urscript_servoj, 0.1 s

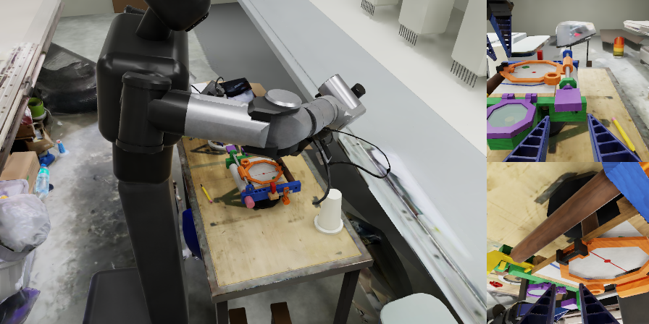R joints -88 -30 74 -55 -120 88 -13, 333 3 142, -44 29 -85, -57 -82 1, 24. L joints 9 58 -29 -95 156 65 -139, 192 129 117, 18 -98 0, -98 -18 5, 38. Camera 113 -981 905, 9 78 -62, 99 -12 0
servoj([-1.5315, -0.5200, 1.2936, -0.9676, -2.0975, 1.5296, -0.2283]) # right
rq_move(197) # right
servoj([0.1646, 1.0167, -0.5076, -1.6510, 2.7183, 1.1268, -2.4247]) # left
rq_move(162) # left

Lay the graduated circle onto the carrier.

servoj([-1.5384, -0.5244, 1.2879, -0.9638, -2.1013, 1.5344, -0.2293]) # right
servoj([0.1684, 1.0211, -0.5036, -1.6424, 2.7216, 1.1365, -2.4216]) # left
